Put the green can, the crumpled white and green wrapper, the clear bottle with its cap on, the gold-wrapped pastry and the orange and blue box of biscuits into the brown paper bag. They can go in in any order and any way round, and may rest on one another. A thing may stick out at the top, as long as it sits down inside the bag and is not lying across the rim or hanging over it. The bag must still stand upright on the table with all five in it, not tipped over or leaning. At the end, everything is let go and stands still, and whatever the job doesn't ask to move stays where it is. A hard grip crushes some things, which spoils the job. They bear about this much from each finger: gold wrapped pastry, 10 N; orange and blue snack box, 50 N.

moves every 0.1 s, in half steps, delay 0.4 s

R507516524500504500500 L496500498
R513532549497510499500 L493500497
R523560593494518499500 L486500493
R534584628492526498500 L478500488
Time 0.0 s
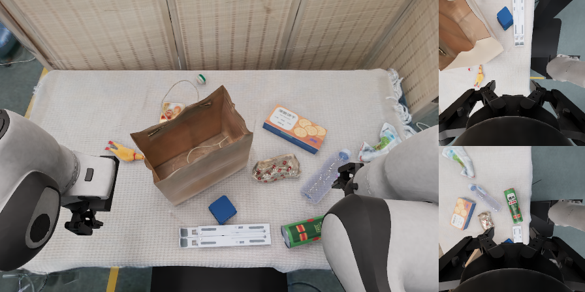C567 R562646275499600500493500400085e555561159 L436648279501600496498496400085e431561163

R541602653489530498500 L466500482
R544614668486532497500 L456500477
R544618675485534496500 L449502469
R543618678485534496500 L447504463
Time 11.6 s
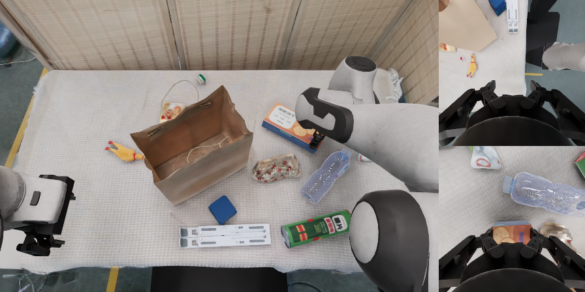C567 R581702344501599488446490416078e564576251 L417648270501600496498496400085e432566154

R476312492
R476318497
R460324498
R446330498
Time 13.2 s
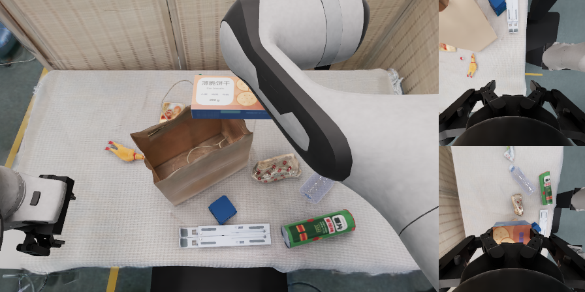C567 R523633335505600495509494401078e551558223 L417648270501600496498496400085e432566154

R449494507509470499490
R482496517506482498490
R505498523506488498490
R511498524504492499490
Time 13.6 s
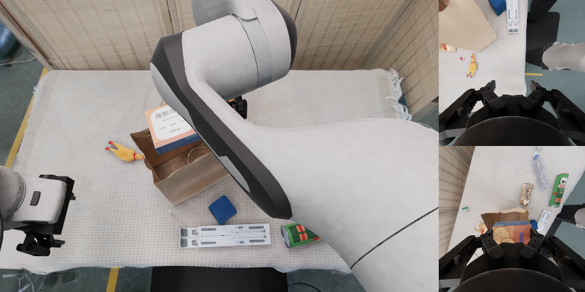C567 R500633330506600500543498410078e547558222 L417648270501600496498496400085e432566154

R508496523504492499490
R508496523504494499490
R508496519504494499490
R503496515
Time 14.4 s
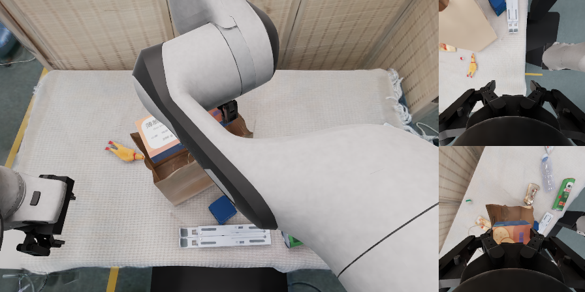C567 R499633332506600503550500413077e546558222 L417648270501600496498496400085e432566154

hold
hold
hold
hold
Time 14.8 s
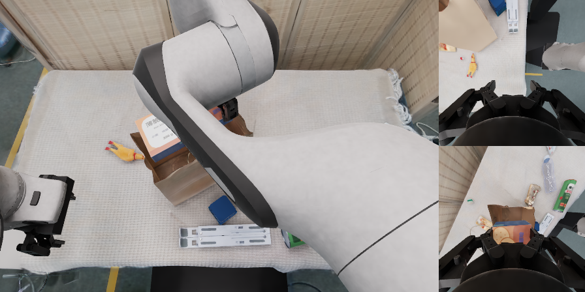C567 R498633332506600504551500414077e546558222 L417648270501600496498496400085e432566154

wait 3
R499528498
R496556498
R496590498
R494614499
R498624497
R498622494
R500614493505506497490
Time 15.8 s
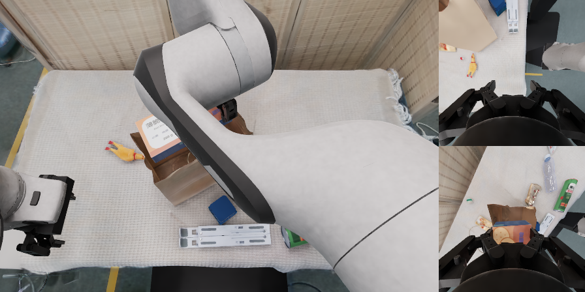C567 R498638333506600503551499414077e546559224 L417648270501600496498496400085e432566154

R503604493507506493490
R502592492515506483490
R500584493520504475490
R496582491522504471490
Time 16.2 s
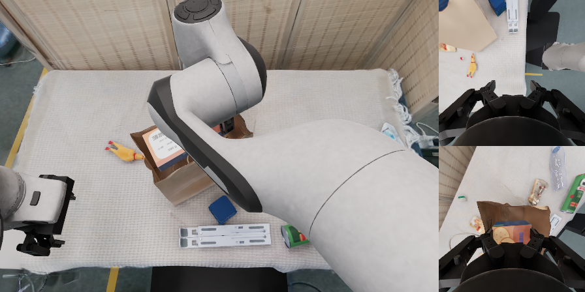C567 R497658333507600503552498414077e544561229 L417648270501600496498496400085e432566154

R495584489522504471490
R499600491516504480490
R501614494511504491490
R506610498506504498490
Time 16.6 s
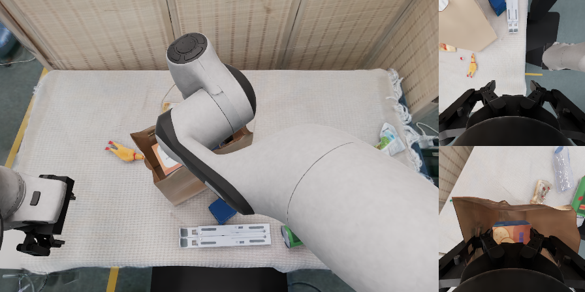C567 R498669334518598509551498414077e542564232 L417648270501600496498496400085e432566154

R509600499504506499490
R509580499504506499490
R503566498504504499490
R501540497506504501490
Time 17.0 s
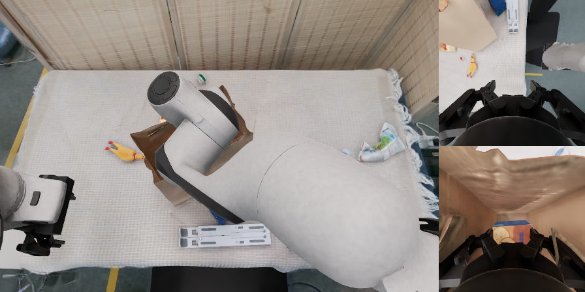C567 R497685333527595514552498414077e539567237 L417648270501600496498496400085e432566154

R498520497506504501490
R501506497506504501490
R501498497506504501490
R501498497506504501490
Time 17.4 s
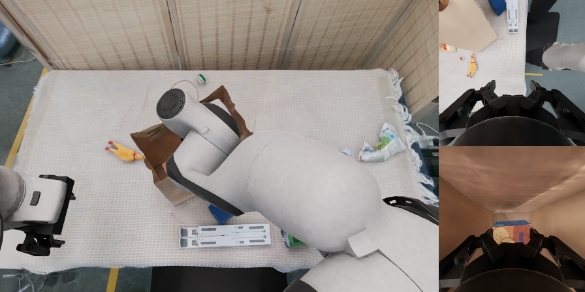C567 R498696333527595513551498414077e538571242 L417648270501600496498496400085e432566154

R502498496
R504498495
R503498493
R504496492
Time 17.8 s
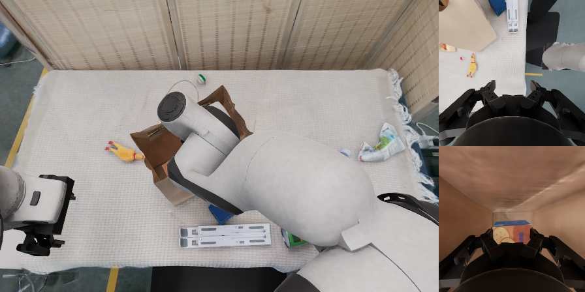C567 R497697333526595514551499414077e537572243 L417648270501600496498496400085e432566154

R506496494
R504496495
R502496496
hold
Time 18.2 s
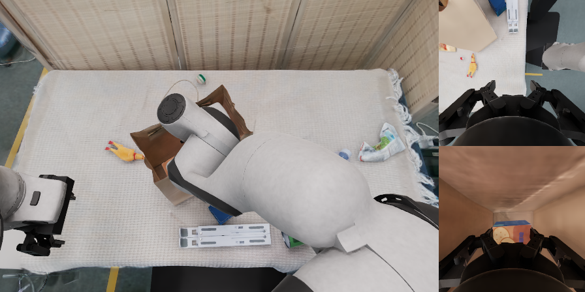C567 R497697333526595515549500413077e536572243 L417648270501600496498496400085e432566154

hold
hold
hold
R498502501499498498514
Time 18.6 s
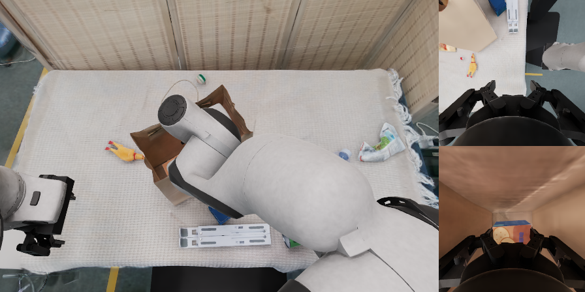C567 R498697332527595515549500413077e537571242 L417648270501600496498496400085e432566154

R498502501499498498507
R498502501500500500507
hold
hold
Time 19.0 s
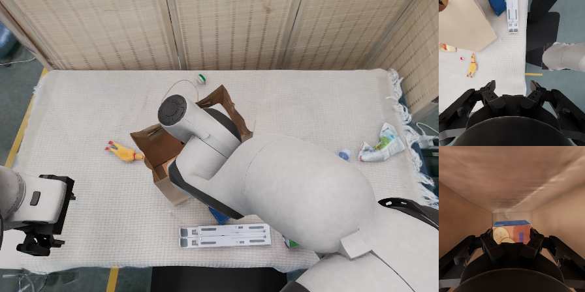C567 R498697332527595516549500413077e537571242 L417648270501600496498496400085e432566154

hold
hold
hold
hold
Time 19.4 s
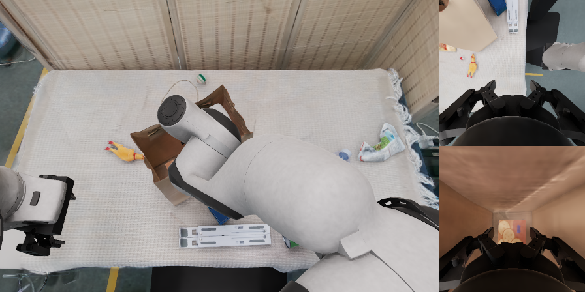C567 R498697332527595516550500413085e537571241 L417648270501600496498496400085e432566154

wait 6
R503480501
R507456500
R507414500
R508378497
R506342491
R503320486494496499500
R496312479491496504500
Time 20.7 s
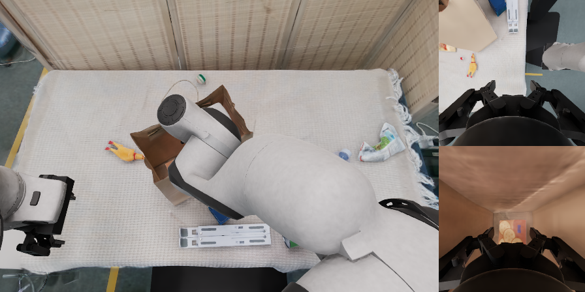C567 R498694333527595517549502413084e537569239 L417648270501600496498496400085e432566154

R491312475488494510500
R472324468477494527500
R457334464470494541500
R457364464468492543500
